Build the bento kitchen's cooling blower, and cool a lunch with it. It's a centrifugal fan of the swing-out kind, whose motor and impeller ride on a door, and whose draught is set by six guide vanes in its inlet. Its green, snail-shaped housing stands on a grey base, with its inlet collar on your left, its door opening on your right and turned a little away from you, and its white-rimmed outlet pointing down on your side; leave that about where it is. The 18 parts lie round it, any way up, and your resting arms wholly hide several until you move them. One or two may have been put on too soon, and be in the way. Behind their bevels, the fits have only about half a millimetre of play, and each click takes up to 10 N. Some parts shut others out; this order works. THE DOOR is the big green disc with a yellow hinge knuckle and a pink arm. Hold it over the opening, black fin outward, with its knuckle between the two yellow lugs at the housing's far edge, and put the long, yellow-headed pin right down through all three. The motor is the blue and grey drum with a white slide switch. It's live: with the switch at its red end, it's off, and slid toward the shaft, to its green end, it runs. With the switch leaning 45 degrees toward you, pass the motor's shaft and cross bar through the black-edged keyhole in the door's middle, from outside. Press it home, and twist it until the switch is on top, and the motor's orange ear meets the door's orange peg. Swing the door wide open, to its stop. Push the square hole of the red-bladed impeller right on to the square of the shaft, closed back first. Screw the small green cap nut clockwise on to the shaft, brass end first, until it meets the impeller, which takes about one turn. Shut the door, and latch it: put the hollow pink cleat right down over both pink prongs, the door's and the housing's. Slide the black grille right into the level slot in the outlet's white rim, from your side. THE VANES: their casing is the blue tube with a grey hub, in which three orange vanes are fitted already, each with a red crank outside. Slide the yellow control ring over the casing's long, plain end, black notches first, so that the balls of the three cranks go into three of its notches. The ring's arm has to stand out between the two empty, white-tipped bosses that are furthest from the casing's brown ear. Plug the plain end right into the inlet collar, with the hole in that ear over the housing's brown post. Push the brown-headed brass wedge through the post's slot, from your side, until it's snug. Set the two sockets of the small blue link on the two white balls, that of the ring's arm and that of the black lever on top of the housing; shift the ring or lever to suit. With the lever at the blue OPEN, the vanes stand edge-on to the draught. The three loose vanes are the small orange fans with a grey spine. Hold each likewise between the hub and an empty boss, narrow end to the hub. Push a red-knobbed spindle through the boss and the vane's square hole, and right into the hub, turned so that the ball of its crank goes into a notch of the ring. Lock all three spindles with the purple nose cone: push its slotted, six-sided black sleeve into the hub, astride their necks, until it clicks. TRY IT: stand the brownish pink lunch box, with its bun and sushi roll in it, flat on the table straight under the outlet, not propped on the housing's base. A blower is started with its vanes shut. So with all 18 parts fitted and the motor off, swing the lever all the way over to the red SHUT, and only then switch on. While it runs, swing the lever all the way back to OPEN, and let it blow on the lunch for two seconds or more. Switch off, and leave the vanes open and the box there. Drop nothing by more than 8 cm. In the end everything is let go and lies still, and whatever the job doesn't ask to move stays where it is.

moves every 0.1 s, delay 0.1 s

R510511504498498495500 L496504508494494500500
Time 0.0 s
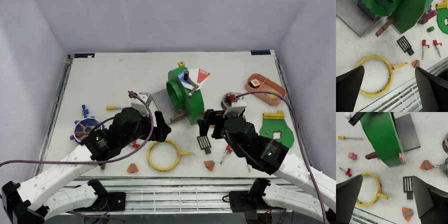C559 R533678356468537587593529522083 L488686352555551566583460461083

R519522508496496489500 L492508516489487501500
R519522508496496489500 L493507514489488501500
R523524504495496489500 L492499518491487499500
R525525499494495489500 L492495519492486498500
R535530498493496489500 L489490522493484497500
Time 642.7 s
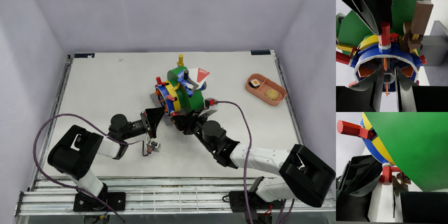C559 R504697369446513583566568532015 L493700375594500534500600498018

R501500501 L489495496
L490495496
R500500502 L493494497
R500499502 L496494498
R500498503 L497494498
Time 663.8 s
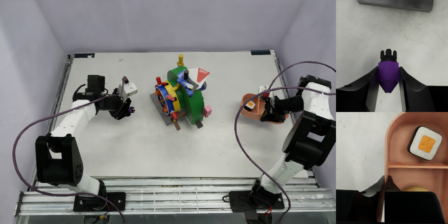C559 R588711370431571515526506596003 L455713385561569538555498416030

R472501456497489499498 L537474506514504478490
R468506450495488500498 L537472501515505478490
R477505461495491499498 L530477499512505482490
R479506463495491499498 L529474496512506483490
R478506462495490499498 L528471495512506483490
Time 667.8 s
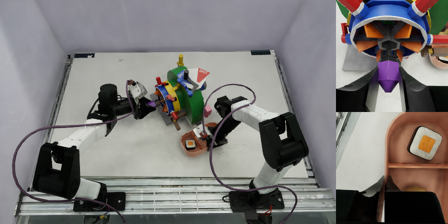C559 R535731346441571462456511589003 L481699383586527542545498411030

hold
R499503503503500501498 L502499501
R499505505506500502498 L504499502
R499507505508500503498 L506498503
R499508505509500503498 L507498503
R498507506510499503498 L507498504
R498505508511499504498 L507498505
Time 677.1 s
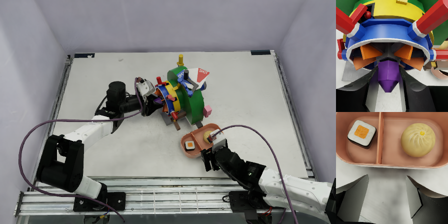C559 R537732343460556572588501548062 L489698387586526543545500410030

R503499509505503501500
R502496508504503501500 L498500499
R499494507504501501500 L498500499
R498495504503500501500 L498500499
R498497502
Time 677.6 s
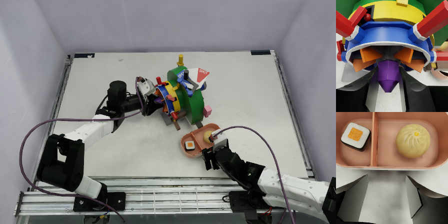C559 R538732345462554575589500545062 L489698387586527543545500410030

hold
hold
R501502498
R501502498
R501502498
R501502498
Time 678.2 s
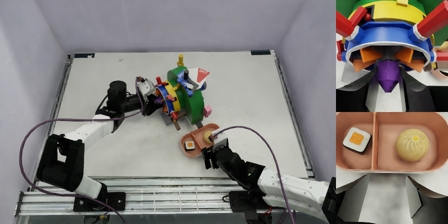C559 R538731346462552576589500545062 L489698387586527543545499411030

R501502498
R501502499
R500501499
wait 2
R497499504
R495498508500500501500
R493497511502500502500
R489492514504500505500
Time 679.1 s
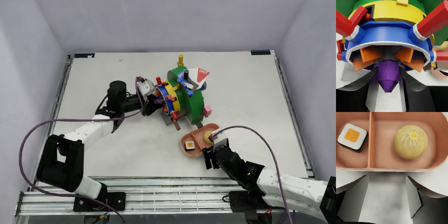C559 R539734346464555575590498544062 L489698387586527543545499411030

R486488515507499507500
R485487515507499507500
R486488514507499507500
R487489513507499506500
R488489513507499506500
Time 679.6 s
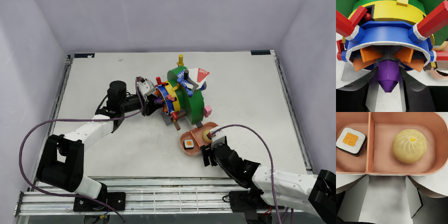C559 R537733350463552577590498544062 L489698387586527543545499411030

R489490513507499506500
R489490513507499506500
R489490513507499507500
R489490513507499507500
R489489512507499507500
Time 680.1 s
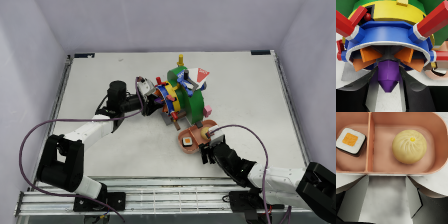C559 R536734353463549579590498544062 L489698387586527543545499411030

R488488513508499507500
R488487512507499507500
R489488512507499506500
R489488512507499506500
R489488512507499506500
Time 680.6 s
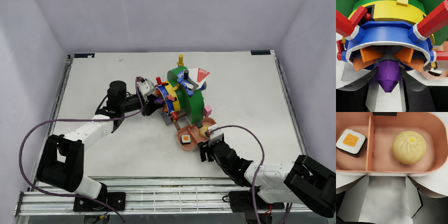C559 R534734355461544581590498544062 L489698387586527543545499411030

R490489512507499506500
R490488512507499507500
R490488512507499507500
R490488511507499507500
R490487510508499507500
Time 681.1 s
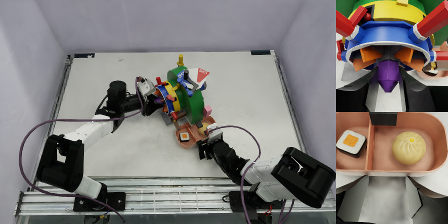C559 R533734358461541583590498544062 L489698387586527543545499411030

R490487510508499506500 L503496501502501500490
R490487510508499506500 L507492502504502499490
R491486511507499506500 L508489502505503498490
R491486511507499507500 L509486503506503498490
R491487511507499507500 L511484503508504497490
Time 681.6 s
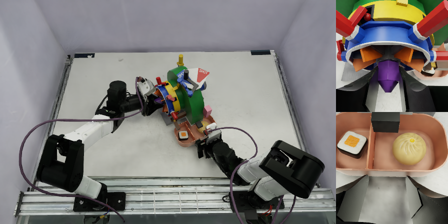C559 R532734360460536584590498544062 L489698387586527543545500411030

R490488510507499506500 L513481503509504497490
R490488510507499506500 L515479503509505496490
R490486510508499506500 L516477503510505496490
R491486511508499506500 L515478502509505496490
R491486511508499506500 L515480502509505497490
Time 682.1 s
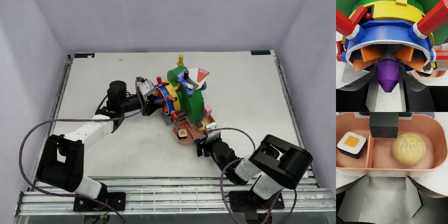C559 R531735362459533585590498544062 L489698387586527543544500410030

R491485510507499507500 L511484502507503498490
R491485509507499507500 L509488502505503498490
R491485508506499506500 L507491502503502499490
R491486508506499506500 L506492502503501499490
R492487507505499505500 L504495502502501499490
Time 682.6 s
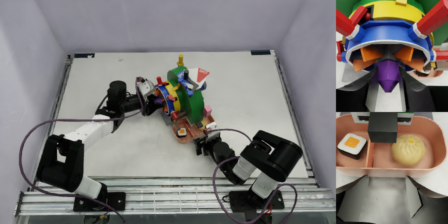C559 R530734364459530586590498544062 L489698387586527543544500410030

R492489508505499505500 L503497502501500500490
R492489508505499505500 L501499502500500500490
R492489508505499505500 L500500502
R492489507504499504500 L500501502499499501490
R492489506504499504500 L499501502
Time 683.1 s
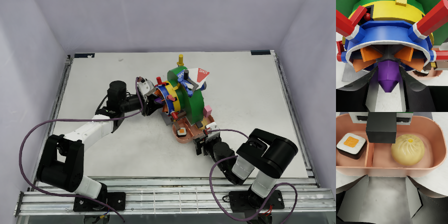C559 R530735365459529586590498544062 L489698387586527543544500410030

R492489506504499504500 L500501502
R492489506504499504500 L500501502
R492489506504499504500 L500501502
R492489506504499504500 L500501502
R492489506503499504500 L500501502
R492490505503499504500 L500501502
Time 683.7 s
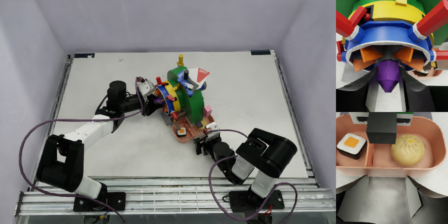C559 R530734365458528586590498544062 L489698387586527543544500410030

R493490505503500504500 L500501502
R495492504502500503500
R497496502
hold
hold
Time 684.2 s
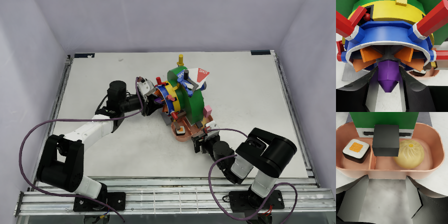C559 R528732366457524587590500544062 L489698387586527543544500410030

hold
hold
hold
hold
hold
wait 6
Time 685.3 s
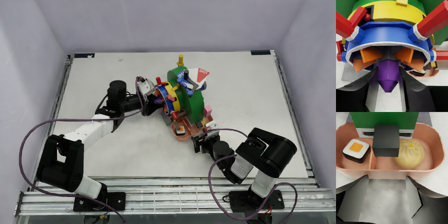C559 R528732366457524587590500544062 L489698387586528543544500410030

R508502489499501498500 L500500501501500500514
R515503478498501497500 L500500501501500500514
R526502475498503493500 L500500500500500500513
R535505476497504488500 L500500499
R542501494497507485500 L493500494500501500500
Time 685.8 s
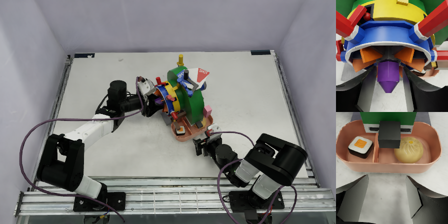C559 R530729362457523587589500545062 L489698387586528542544499410043

R546501506497509482500 L485500489
R542512507495508480500 L484501488499502500500
R537513507492506480500 L480501483
R532505509492504482500 L475503480498503500500
R528496511495504486500 L477507479497503500500
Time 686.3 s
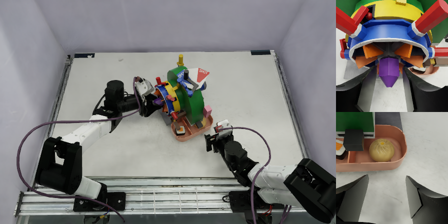C559 R543723365469525592594490534062 L486697386586528542544501410043

R528487509495504488494 L475504477496503500500
R526490504492503487494 L474500475496503500500
R524495502491502488495 L477501477496503500500
R522488499491502491500 L475498478497502500500
R520487496488501493500 L476498480498501499500
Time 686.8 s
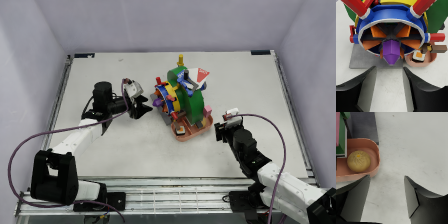C559 R553711370479526594596485525057 L477694382586528543544501410043

R516491495488501494500 L479500483
R511484494488501496492 L486503485
R505482492486500498492 L494507486497502499500
R503481493485500499495 L497510487496503499500
R498477495486500502495 L497510489496502499500
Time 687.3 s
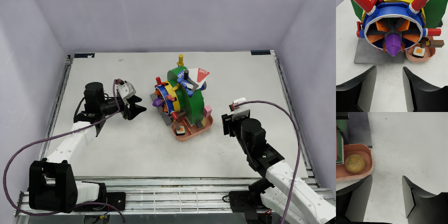C559 R557698370482532593596485524049 L472691380586527544545503411043

R493479496485500504495 L497509489496502499500
R488480497483500504500 L496509490496501499500
R489488498485500503500 L497507491497501500500
R485488500486500504500 L498504494
R481488501487500504500 L499501497
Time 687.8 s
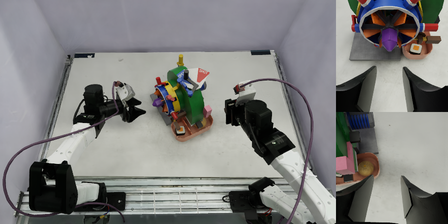C559 R554682371481540590597494524045 L471693378586528542544499410043

R476480504487499505500 L500501499
R480484505490500504500
R480486506489501503494
R478488507488501502494
R473480510489501503495
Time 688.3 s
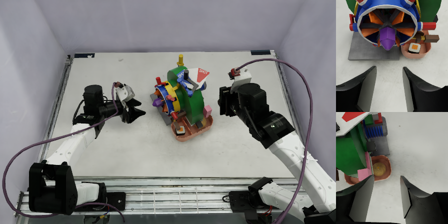C559 R546672373477548585597502525042 L471693377586528542544499410043

R481487509492501502500
R482493508491502501500
R480492509490503501500
R473486514491502501500
R469487518491503501495
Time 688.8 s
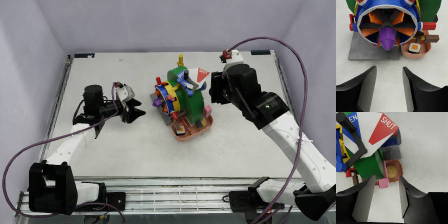C559 R536662377474553581596510525039 L471693377586528542544499410043

R470491517490504500495
R476495515490504499500
R475497516490505499500
R475500517490505498500
R481504513492505497500
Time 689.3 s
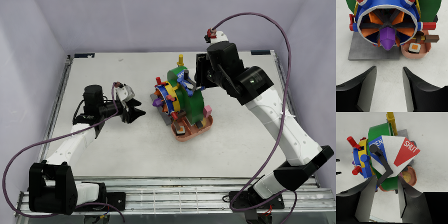C559 R524653384472557578596516523035 L471693377586528542544499410043

R481508514492505497500
R486511513492506496500
R488507514494506497500
R491511516495506497500
R496517514495506496500
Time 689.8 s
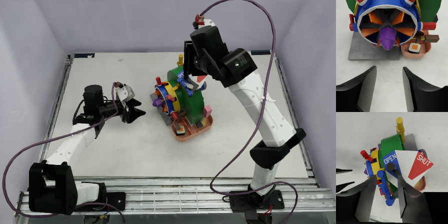C559 R515649390474559576596519518035 L471693377586528542544499410043

R497515515497505497500
R497514515498505497500
R498512513498504497500
R499513510499503497500
R500517507498502496500
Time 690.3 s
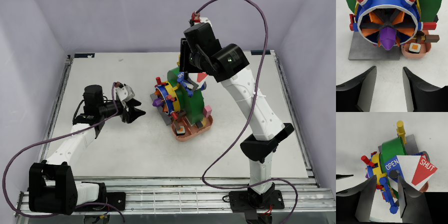C559 R513650394476560576597520515035 L471693377586528542544499410043

R502521505498502496500
R502517504499502497500
R502509504
R501499504503501500500
R501496504504501501500
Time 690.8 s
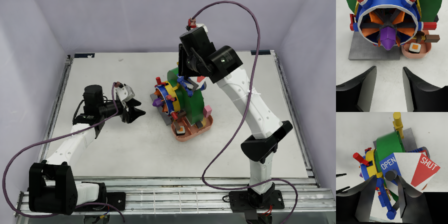C559 R513657394479565573598516513035 L471693377586528542544499410043

R501497504503501500500
R502499504
R501500504
R501500504
R501501503
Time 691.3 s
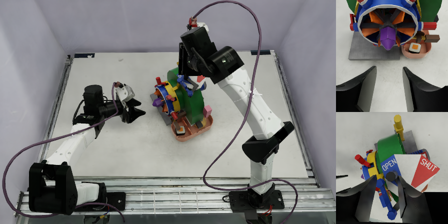C559 R513656395479563575598517513035 L471693377586528542544499410043

R501501501
hold
hold
hold
hold
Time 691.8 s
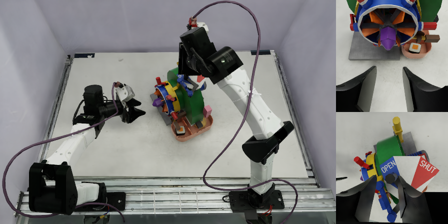C559 R513656396480563575598516512035 L471693377586528542544500410043

R500502501501500501494
R499504502501500501494
R499506502
R499506504
R499509503
R500510503
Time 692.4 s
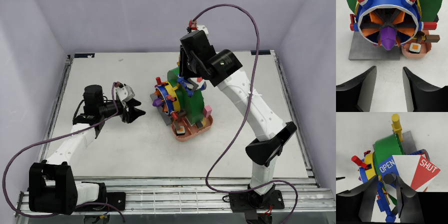C559 R513659395480563575598516512030 L471693377586528542544500410043

R500506502
R499501503
R505498506
R511498510501499501500
R519500512500500500500
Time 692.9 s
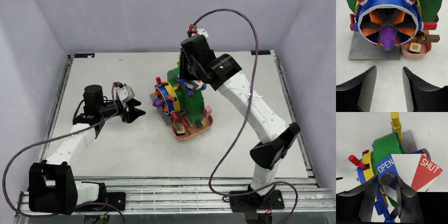C559 R514662395480562576598516512029 L471693377586528542544500410043

R523500514
R527501510499500498500
R531501508
R527501503499500497500
R524502499498500497500
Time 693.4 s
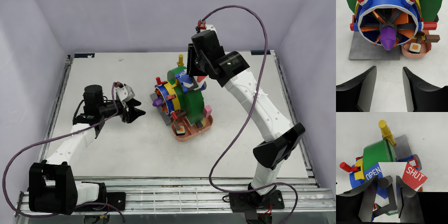C559 R520661400480561577598518511029 L471693377586528542544500410043

R519503496498499497500
R517504496497499498500
R517505496497499498500
R517506496497499498500
R516506495497500497500
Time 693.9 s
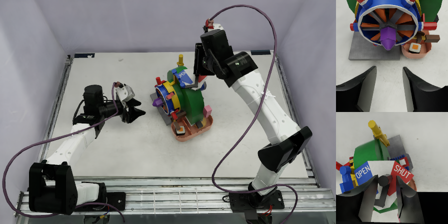C559 R526661400481561577598517511029 L471693377586528542544500410043

R515506495497500497500
R513506495497500498500
R511507496496500498500
R509507497496500498500
R507507498496499498500
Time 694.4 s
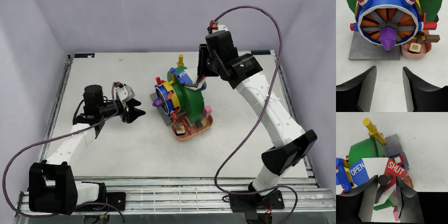C559 R528661399481561577598517511029 L471693377586528542544500410043

R507507498496500498500
R507507498496500498500
R507507498497500497500
R507506498497500497500
R505506498497500498500
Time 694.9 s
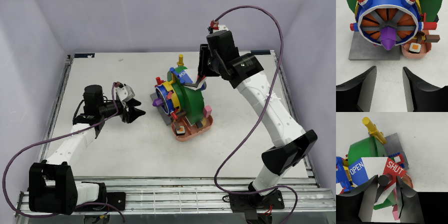C559 R529661398480561576598517511029 L471693377586528542544500410043

R505506498498501498500
R505505498498501497500
R505505498498501497500
R505505498498501497500
R504504499
R500503498498500498500
R496502497497499498500
R496494496497499498500
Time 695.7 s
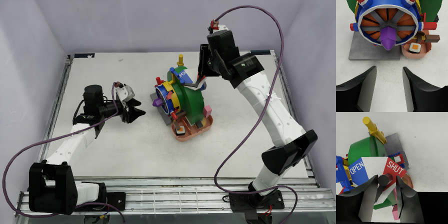C559 R529661398480562576598517512029 L471693377586528542544500410043

R497486495497499498500
R494472502501498502500
R491460510506497506500
R493459526514495513510
R492467537518492518510
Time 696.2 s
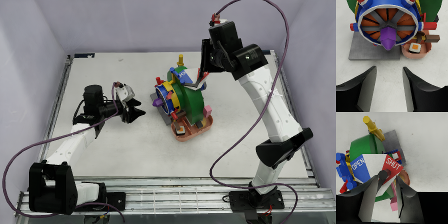C559 R531654398481564575598515512030 L471693377586528542544500410043

R495481542522489520516
R496478544528486523509
R495470538534484523512
R494460534539483521507
R493459527541482518511
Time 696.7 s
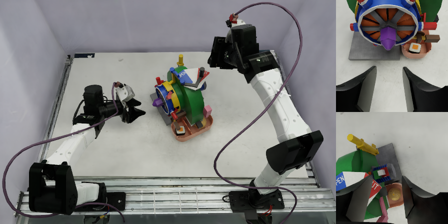C559 R542662409472554580595526515050 L471693377586528542544500410043

R493462522541482515507
R495468516540482512510
R496471512540483509506
R496474505540483506510
R496476500540483504507
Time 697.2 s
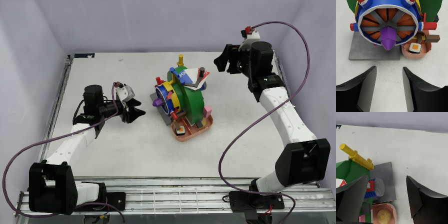C559 R550668414461528587590529531064 L471693377586528542544500410043

R496478494540483502511
R496479490540484501507
R494482485540485499508
R492483482539485497505
R489488480537486496500
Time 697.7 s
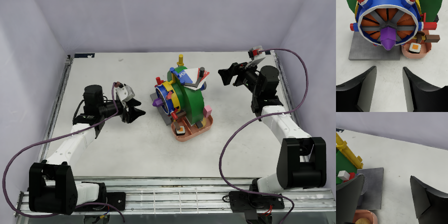C559 R556679413454507588587519545078 L471693377586528542544500410043

R488493480534488496500
R486492485527490497500
R479493491521491498500
R475488496518492499500
R472491498515492499500
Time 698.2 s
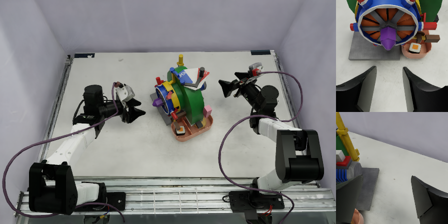C559 R557685409449491586586506551080 L471693377586528542544500410043

R472497496511493500500
R472493497510493500500
R475487498509494501500
R475485500509494501500
R476484501508494502500
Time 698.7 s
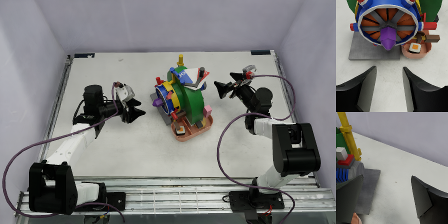C559 R552688410447490584584502554080 L471693377586528542544500410043

R476483502508494502500
R476480503508494502500
R476478504509494502500
R478479503508494502500
R481482501507494502500
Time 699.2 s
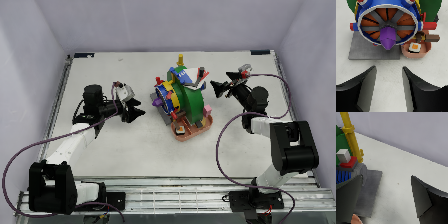C559 R549688411446490584584502554080 L471693377586528542544500410043

R483483500507495502500
R483483500507494502500
R483482500507494502500
R483482499507494503500
R485484498507495502500
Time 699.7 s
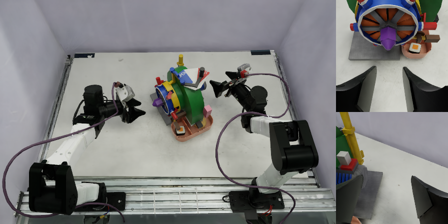C559 R548688411446489583584501555080 L471693377586528542544500410043

R490486497506496502500
R494487498505497502500
R497490499504498502500
R499493499502499502500
hold
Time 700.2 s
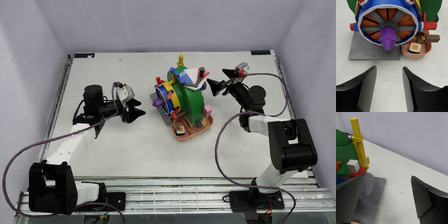C559 R545684411443484580581499558080 L471693377586528542544500410043

hold
R500502500
R500502500
R500502500
R501502500
R501502500
R501502500
R501502500
R500502500
R500502500
R500502500
R501502500
R501502500
R501502500
hold
